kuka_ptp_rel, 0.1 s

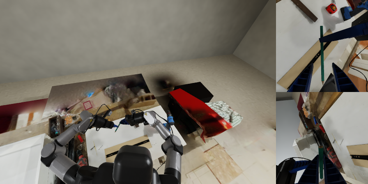R joints -72 -31 42 -67 72 -63 132, 452 125 277, 0 84 -54, -16 -53 -83, 8. L joints -45 77 -22 -108 -74 -71 -116, 402 161 290, 21 -61 -77, -24 -79 56, 38. Camera -51 -37 1229, 69 3 -73, 8 -100 3

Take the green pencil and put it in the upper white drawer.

R: PTP_REL {A1 -0.61, A2 0.27, A3 -0.03, A4 0.50, A5 -0.08, A6 -0.17, A7 0.10}
R: GRIP(0.0)
L: GRIP(37.7)
